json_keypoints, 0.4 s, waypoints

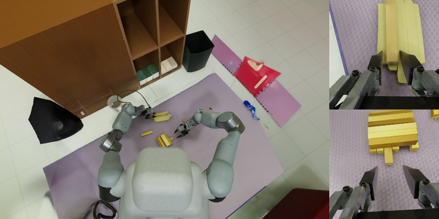R 348 -85 58, -31 56 -77, 88 48 0, 40. L 529 92 30, 13 -63 -77, -98 -20 0, 26. Camera 30 -10 1505, 35 1 -94, 2 -100 -1
{"right": {"points": [385.5, -152.3, 150.3, 322.0, -99.3, 58.4, 374.8, -70.2, 58.4]}, "left": {"points": [513.3, 167.7, 122.0, 506.1, 87.4, 30.1, 551.1, 96.4, 30.2]}}

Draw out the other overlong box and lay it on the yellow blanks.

{"right": {"points": [385.4, -152.0, 150.4, 321.9, -98.9, 58.4, 374.6, -69.9, 58.5]}, "left": {"points": [509.8, 177.0, 143.7, 501.8, 97.1, 51.7, 547.3, 105.9, 51.7]}}
